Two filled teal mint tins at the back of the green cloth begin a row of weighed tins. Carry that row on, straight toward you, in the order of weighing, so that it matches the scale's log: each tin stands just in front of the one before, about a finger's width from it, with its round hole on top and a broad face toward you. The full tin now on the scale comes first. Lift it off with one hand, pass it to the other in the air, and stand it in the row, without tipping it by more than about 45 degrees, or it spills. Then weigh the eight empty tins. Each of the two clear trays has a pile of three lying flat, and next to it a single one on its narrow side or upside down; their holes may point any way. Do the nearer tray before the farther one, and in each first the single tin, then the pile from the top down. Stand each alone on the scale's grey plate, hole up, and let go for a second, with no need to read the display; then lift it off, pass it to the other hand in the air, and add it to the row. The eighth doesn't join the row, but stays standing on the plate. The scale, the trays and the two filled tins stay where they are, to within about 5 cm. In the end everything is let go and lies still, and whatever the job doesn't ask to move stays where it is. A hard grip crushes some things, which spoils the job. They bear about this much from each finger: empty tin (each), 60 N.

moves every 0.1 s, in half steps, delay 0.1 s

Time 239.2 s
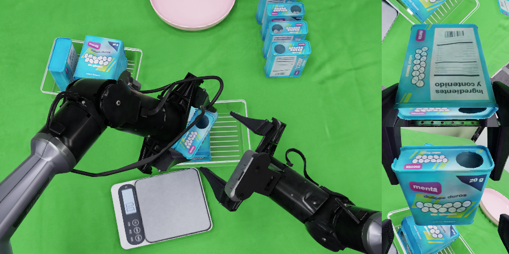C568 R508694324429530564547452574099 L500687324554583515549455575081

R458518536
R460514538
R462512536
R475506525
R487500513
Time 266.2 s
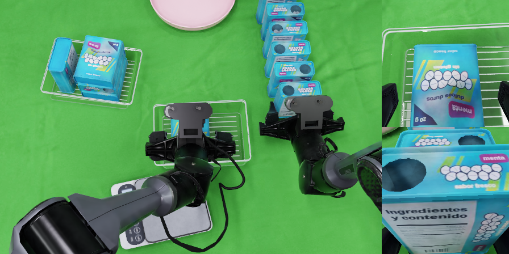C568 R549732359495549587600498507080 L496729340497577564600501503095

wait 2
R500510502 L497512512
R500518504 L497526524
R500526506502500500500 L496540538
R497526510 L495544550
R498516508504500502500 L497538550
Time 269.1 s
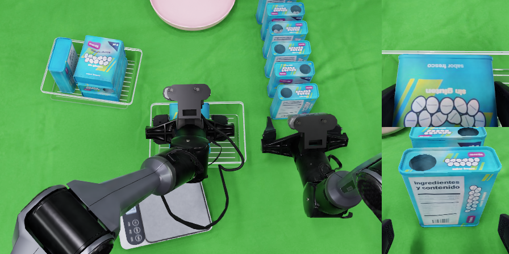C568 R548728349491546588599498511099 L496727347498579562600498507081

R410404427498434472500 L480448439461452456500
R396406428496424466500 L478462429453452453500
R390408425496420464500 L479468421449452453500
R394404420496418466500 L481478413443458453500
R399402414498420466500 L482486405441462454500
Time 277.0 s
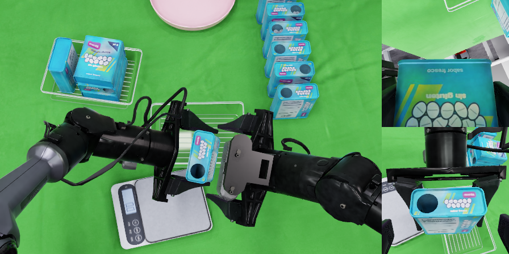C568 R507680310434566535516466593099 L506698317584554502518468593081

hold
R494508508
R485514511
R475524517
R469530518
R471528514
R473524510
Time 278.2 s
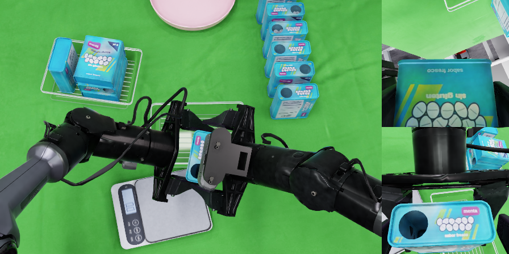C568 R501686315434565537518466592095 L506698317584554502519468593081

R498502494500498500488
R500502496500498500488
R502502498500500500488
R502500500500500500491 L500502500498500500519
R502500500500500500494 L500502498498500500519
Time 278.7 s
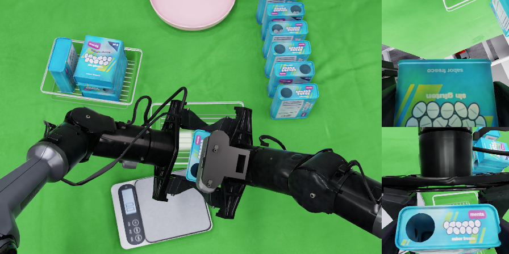C568 R500686314433565536516466593080 L506698317584554502518467593084

R502500500500500498494 L482490499498500500512
R502500500500500500504 L464480498
R504504504498504502500 L442466497500500502500
R506508508498508502500 L424462498
R522522527491524510500 L421494511517502521500
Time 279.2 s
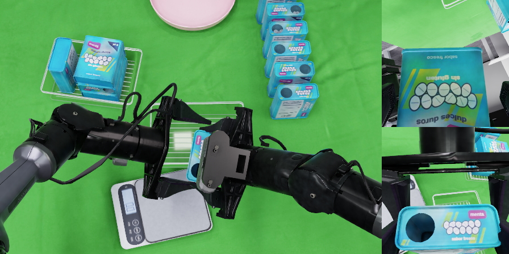C568 R500687314433565536517466593080 L501694317584554503519466592099

R541538544485540515500 L424528526534504540500
R578550569485562521500 L421552542547506557500
R603554582487574523500 L415556557558506564500
R625548591493584522500 L406550567562508566500
R635536592497586520500 L402544570564510568500
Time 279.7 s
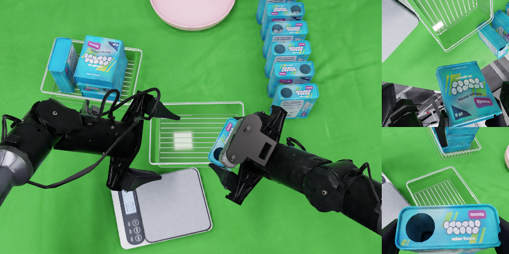C568 R514696325443562553551476583080 L485699323566573515535452580099

R633534586495588520500 L394540570562512568494
R630536580493588520500 L390538570560514570494
R618554567489586519500 L386532569560516570488
R613568557487584519500 L384528571560516570488
R590580543487570517500 L382530571560520570488
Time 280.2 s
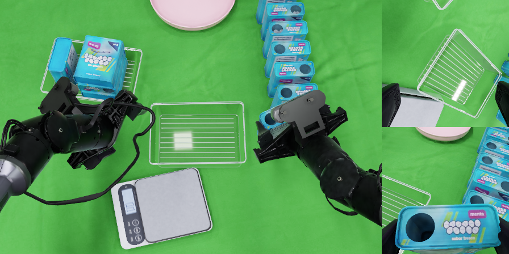C568 R539704341476560576592489538080 L466708335533584542567448552087

R572586534489558515500 L380530571558522569488
R543568523493534510500 L381538575558526567488
R521548515498516506500 L385544575558530565488
R506524508 L397540582561534562488
R500510504 L409530587563538556488
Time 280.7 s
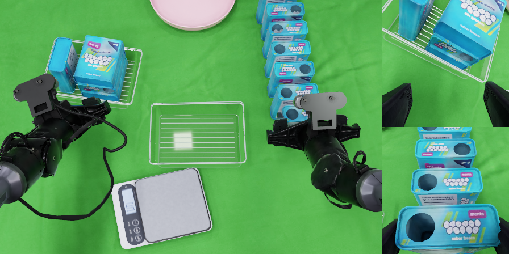C568 R550718346495563577600498508080 L442717349507571570593471521065

R500504500 L429510584563536548488
L447494577564532540489
L469484558552524529493
L481476545541518520500
L492478528527512512500
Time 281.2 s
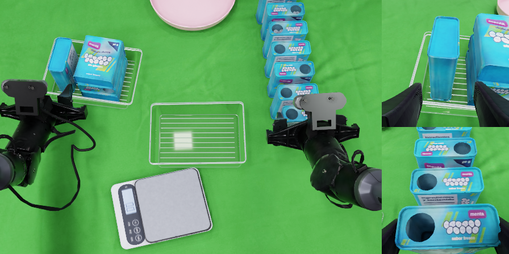C568 R550718347495563577600498508080 L428721363507543590600497494048

L497484516516508505500
L498490508508504500500
L498492506506502498500
L498494504
L498494504
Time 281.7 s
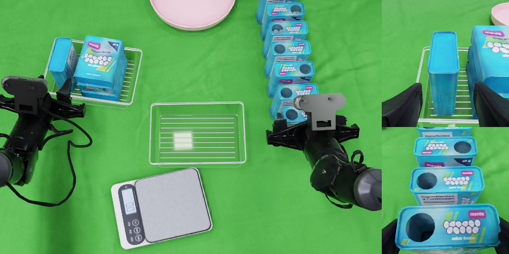C568 R550719346495563577600498508080 L428719366509537592599501489048

L498494504
L500496502
hold
hold
hold
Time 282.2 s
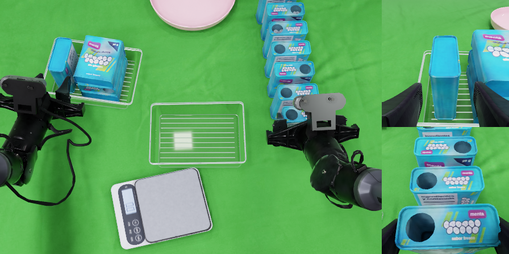C568 R550719346495563577600498508080 L428718366510535593599501489048

hold
R500506502 L499502512500502502500
R500512504 L497502524500504502500
R500516506 L500506538
R500518506502500500500 L502516542
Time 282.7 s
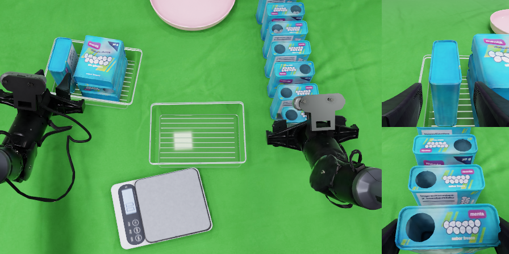C568 R550720347495563577600498508080 L428718369511534594599501488048

R500518506 L502520532
R500518506504502502500 L503518522
R500512506 L505514510
R500504504 L506510504
R500502500500500500520 L504508498496500500494
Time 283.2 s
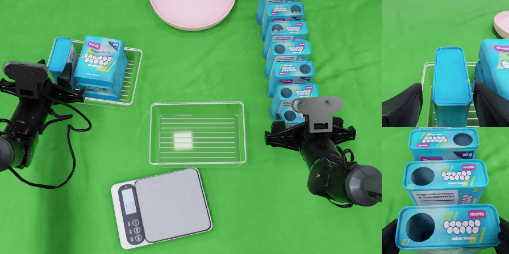C568 R550723348496562578600498507080 L427720375511533594599502488048

R500502498500500500520 L504508498496500500494
R500502498498498498512 L504508498496500500488
L502506498498500500488
L500504498498500500488
L500502498498500500491
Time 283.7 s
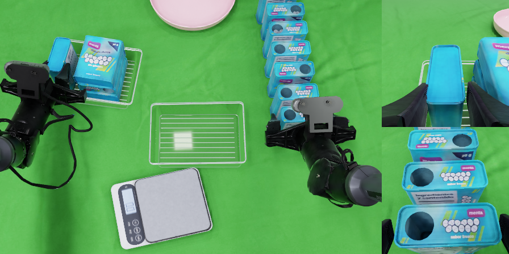C568 R550723348496562579600498507099 L428720375511534593599501487035

L500502498498500500494
L500502498498500500494
L500502498500500500504
hold
hold
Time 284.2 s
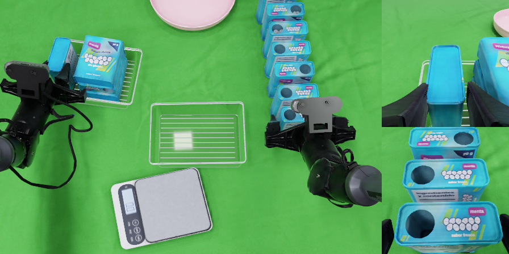C568 R550724348495562578600498508099 L428720375511534593599501487034

hold
hold
R500490492 L500482500
R503482482 L500462498
R502476474 L500436498
R502478470 L502412500
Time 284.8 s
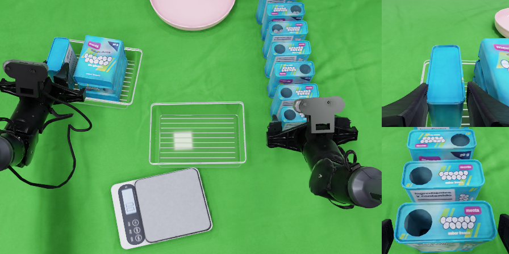C568 R551722347496562578600498507099 L427718375511536593599501488034

R498480468 L500388498500496502500
R496480468 L494374496496492504500
R490478471502496502500 L495366484488482499500
R485474477504494504500 L498364474482472493500
R479472481506492508500 L531386454472474472500
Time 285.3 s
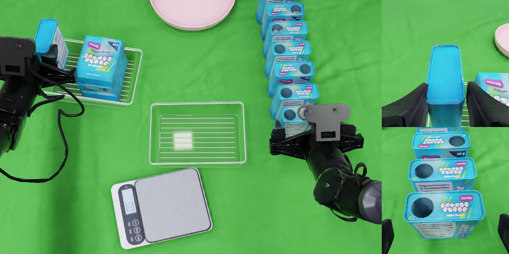C568 R551717342496562579600498507099 L426698372504542590600502495034

R473472484508490508500 L560408439465476454500
R461464482509484515500 L596444431461490440500
R449454481511480519500 L622470429460502434500
R424436470512470531500 L642488430458514429500
R402424460512462539500 L650496433458520431500
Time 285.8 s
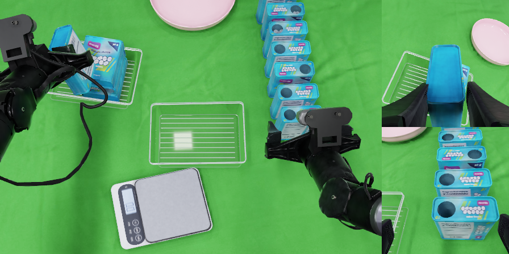C568 R545710339483556581599507515099 L443686359512564576595470510034

R391428450505458544500 L650500433460526436500
R387434441497456546500 L650504431460528438500
R397450442490460541500 L644508428457530441500
R405458444484464535500 L638516428453532443500
R417458451482468529500 L620514431455532447500
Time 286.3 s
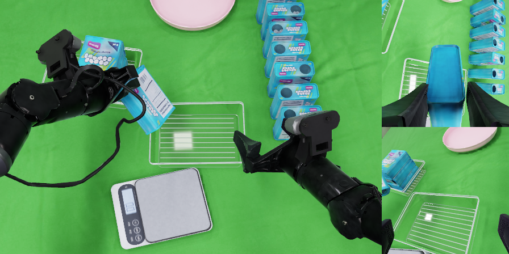C568 R525697330448545573585535539099 L473688343553571547575435513034

R422456455482472527500 L606508434461530452500
R436454458487474521500 L581494449472524460500
R446454461489476517500 L562482462482520469500
R462462466495480512500 L535480478491512481500
R472468470498484508500 L519484491499506490500
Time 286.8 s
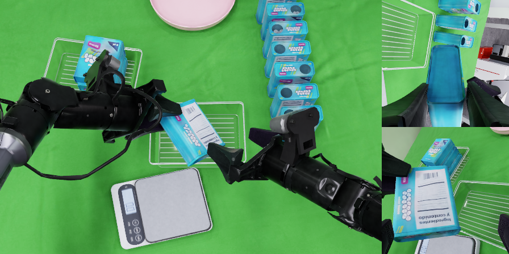C568 R512690322430543557571552548099 L490690332576561520558421521034

R483478481500490504500 L510486501502502494500
R489484489500494504500 L506488502504502496500
R490488495 L506488502
R492490498 L506490502
R492490498 L504490502
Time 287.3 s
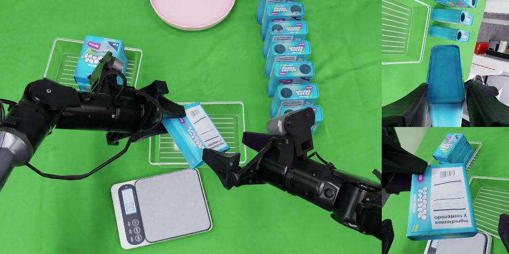C568 R510688319427542553567555550099 L491689331578560518556420521034

R494490498 L504492502
R494492498 L502494502
R496494498
R498496498
hold
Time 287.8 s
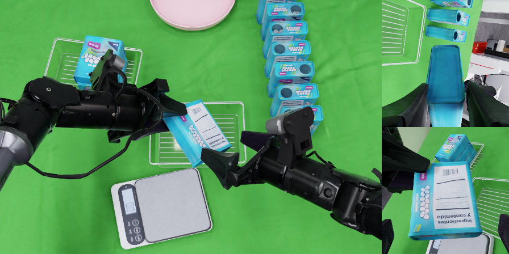C568 R510687319426541553567555551099 L492688331579559519555419520034

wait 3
R488504507502498500500
R477508515
R467514522
R460520528
R456524530
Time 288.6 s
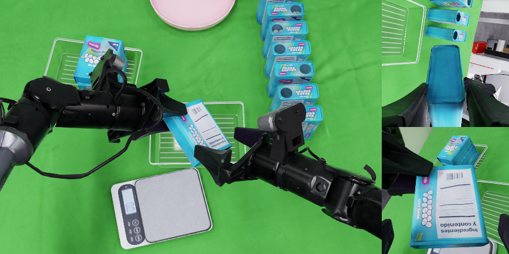C568 R506687321425541553566554552099 L492688331579559519555419520034

R454526531
R460524528
R465522524
R479516517
R489510509
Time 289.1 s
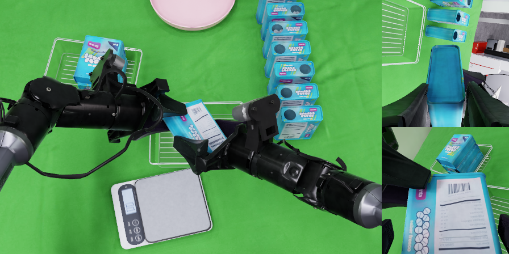C568 R498692326425541552566554552099 L492688331579559519555419520034

R496506504
R498504502
R498504502500500500494
R498504502500500500494
R498504502500500500488
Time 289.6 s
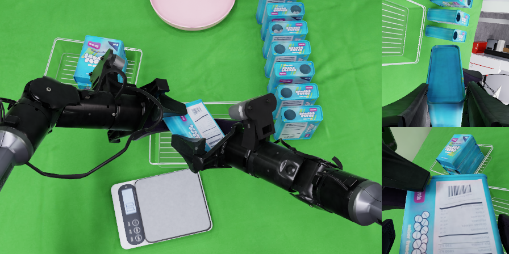C568 R498692327425541552566554552095 L492688331579559519555419520034

R498502502500500500488
R498500502500500500488
R500500500500500500488
R500500500500500500491 L500500500500500500526
R500500500500500500494 L500500498500500500526
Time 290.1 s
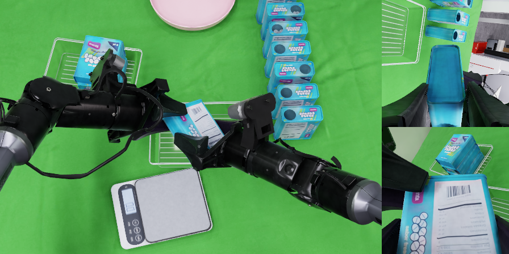C568 R497693327425541552566554552080 L492688331579558519555419520039

R500500500500500500494 L484490495500500500516
R500500500500500500504 L470480492
R500506502490506499500 L449480489505500510500
R498510504482514501500 L429488488513500523500
R498520504462528502500 L418518489524500543500
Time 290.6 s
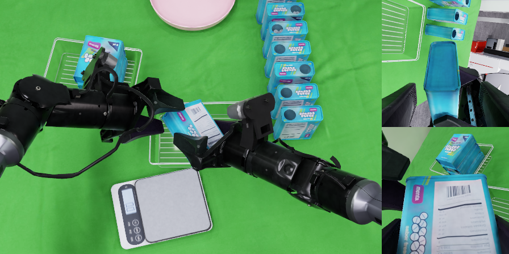C568 R497693327426542552567555551080 L488685330578559519557420518059

R500528504448538501500 L414544489531500558500
R502536498434544500500 L412566495536500568500
R502540492428546498500 L410572505540498572500
R505542482424544498500 L413570511544500573500
R504542474424542496500 L413566513546502571500
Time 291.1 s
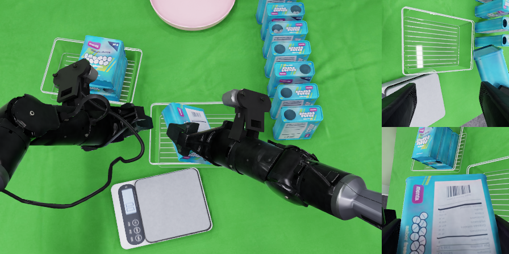C568 R495697328439560552574567510080 L472694328551580532584446502059

R502544462422538497500 L423562516550508567535
R501544454420534497500 L431560516552516563535
R497544448420532499500 L451562511555528555521
R493542444418532501500 L470562504555538547500
R491540443418532503500 L490558493550544537500
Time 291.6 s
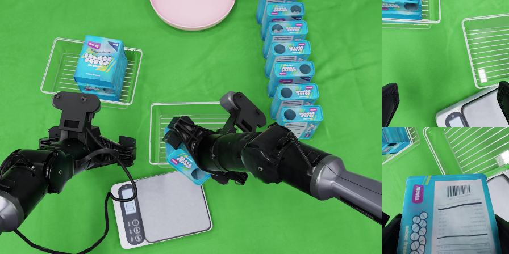C568 R493703320449581528570558458080 L458710328520582554597489481093

R496526460442522501500 L505542490535540522500
R494526458442520503500 L521548477531548516500
R489528455436522504500 L541552454526562504500
R483534449424528506500 L552560431524574497500
R479540451421530507500 L563544414519576485500
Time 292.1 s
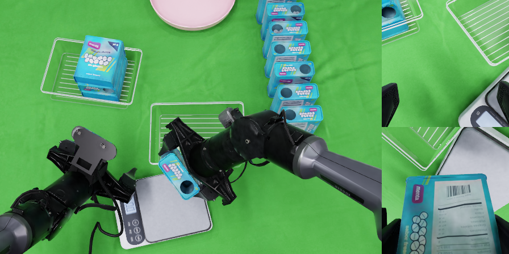C568 R489709313449586500558535426080 L459722323529572563585511449093

R477542455425530508500 L570528404515578477500
R484550465442522507500 L565504408514570473500
R489554475460516504500 L557488413514562471500
R497550484476508503500 L544480430511546475500
R505546488486502501500 L533480446507532478500
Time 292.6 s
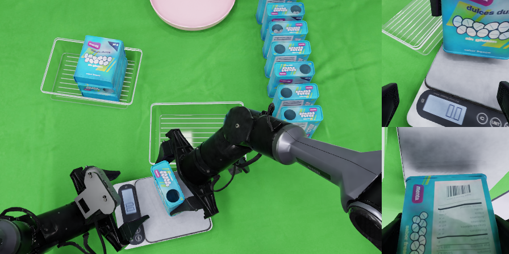C568 R484719307443579477543505410080 L469727308564561548555507417093

R508532492492500500500 L522486465503518486500
R510516495 L513490477501510490500
R510506495494502498520 L509494482500504494500
R510504493494502498520 L507496484498504494500
R510504493494502498512 L507496486498502494500
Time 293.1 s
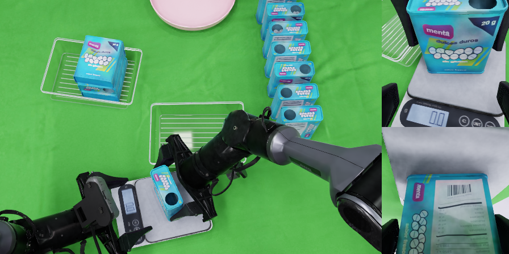C568 R484723307442578476543504410093 L472725304571556543548507412093

R510504493494502498500 L507494486498502494500
R508502494 L507496488
R504500494 L502498492
R502498496
R500498494
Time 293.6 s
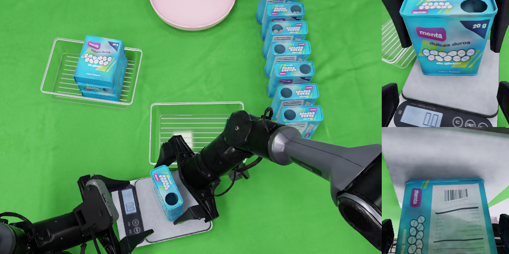C568 R485724307443578475542502409099 L473724302573554542547505412093

R500498496
R500498496
hold
hold
hold
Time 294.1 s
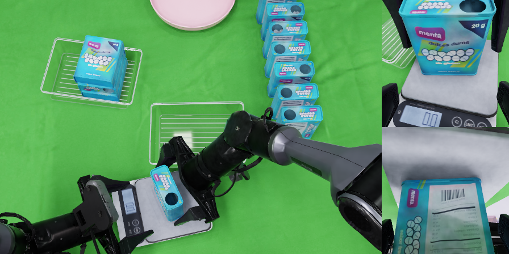C568 R485724306443578474542501409099 L473724302573554542547505412093

hold
R512484507 L516496507498506496500
R521468511 L531492514497510490500
R537450518 L531490516499510490500
R549442521 L525490513501508490500
R551440519514488499500 L516492509500504494500
R547442517526476500500 L510494509
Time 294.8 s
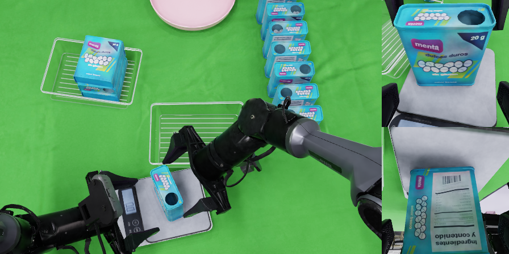C568 R491715309442577474542501409099 L476724303577551538543501410093

R537450512542460498500 L508494508
R529456510554448499500 L506496506
R521460509562440498500 L506496506
R518462507564438498500 L504496506
R514462507564436496500 L504496506
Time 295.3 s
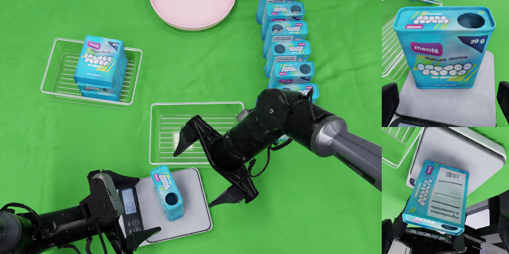C568 R499706310449584482565524428099 L477724304578551537543501410093

R514464509564436496500 L502498504
R511464513564434494500
R509464513565434492500
R507464516567434492500
R505464518567436492500
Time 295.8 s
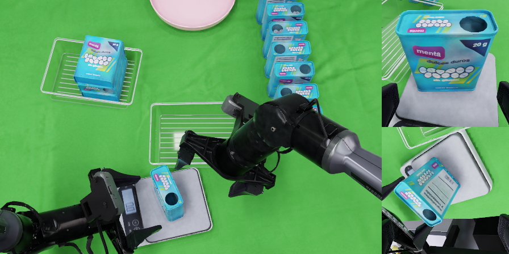C568 R503700308458591495589540476099 L477723304578550537543501410093

R503464518567436490500
R503466516565436488500
R503468514565436486500
R501468514563434484500
R499468514563434484500
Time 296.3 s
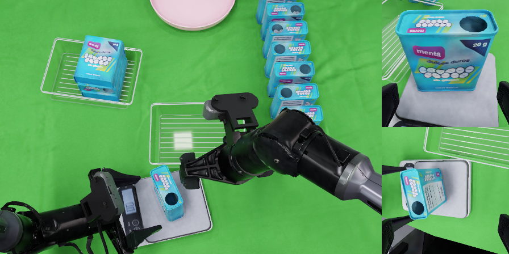C568 R506694309464592515590530531099 L477723304578550537543501410093

R497468514563434484500
R495466514563436484500
R491466512565436482500
R489466511565436482500
R487464509565434482500
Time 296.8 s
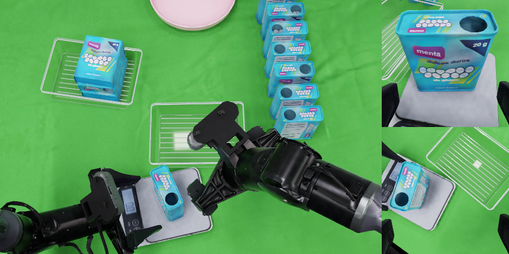C568 R508689310466587534569498573099 L477723304578550537543501410093

R487462509563434482500
R486460507563436482500
R486456505563436482500
R484454503565436482500
R484452501561440484500
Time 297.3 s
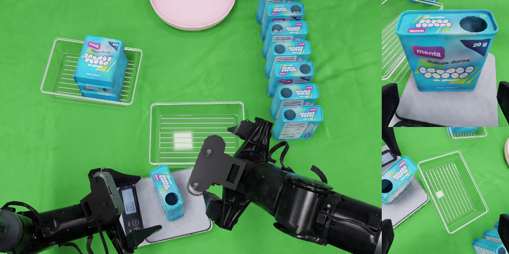C568 R509684312460576551531458585099 L477723304578550537543501410093

R482452499557446485500
R482458497545458489500
R480464495535466492500
R482474495520478497500
R482482495512484501500
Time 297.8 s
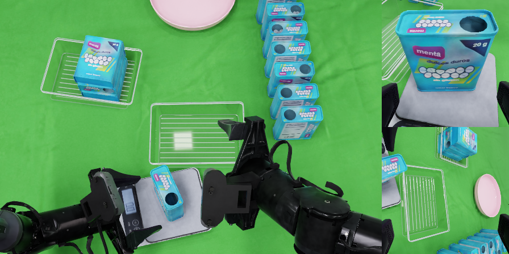C568 R509678312452564560502433574099 L477723304578550537543501410093

R484486495506490502500
R484488495506492502500
R484488497506492502500
R486490497504492502500
R488490497504494502500
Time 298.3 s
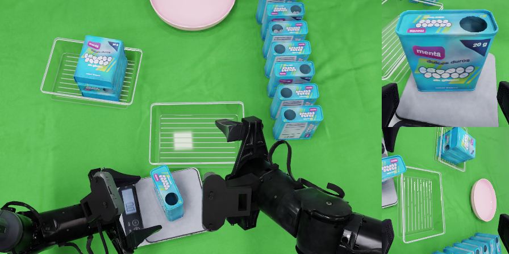C568 R508677312450563560499431572099 L477723304578550537543501410093

R490492499
R494494500
R496494500
R498496500
hold
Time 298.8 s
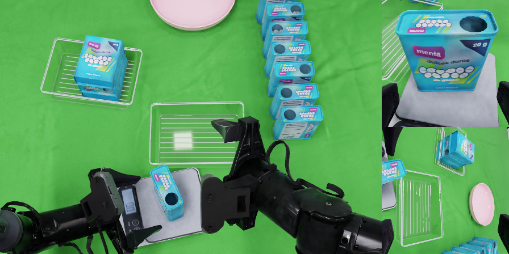C568 R507676312449562559497430571099 L477723304578550537543501410093

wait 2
L512506505
L523512509
L539520516
L545526525
L545526527
